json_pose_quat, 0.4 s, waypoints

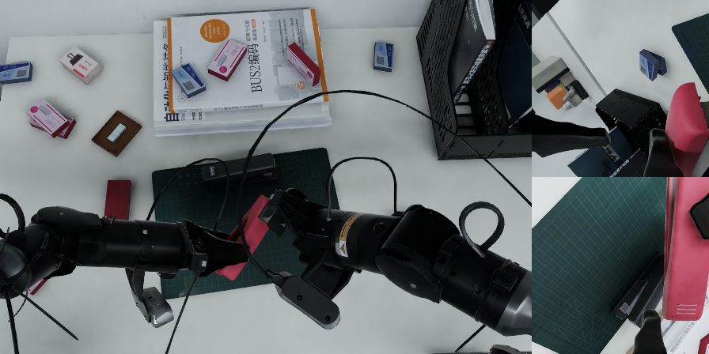R 196 -43 201, 36 50 -79, 40 68 61, 55. L 185 25 148, 3 -89 -46, 51 41 -75, 41. Camera -3 -10 854, 38 -2 -93, -3 -100 0
{"right": {"position": [0.196, -0.043, 0.201], "rotation": [0.111, 0.260, 0.909, 0.306], "gripper": 0.055}, "left": {"position": [0.185, 0.025, 0.148], "rotation": [0.151, 0.218, 0.826, -0.497], "gripper": 0.041}}

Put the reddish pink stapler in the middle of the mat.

{"right": {"position": [0.225, -0.006, 0.140], "rotation": [0.110, 0.265, 0.908, 0.306], "gripper": 0.054}, "left": {"position": [0.184, 0.025, 0.146], "rotation": [0.147, 0.216, 0.827, -0.498], "gripper": 0.030}}
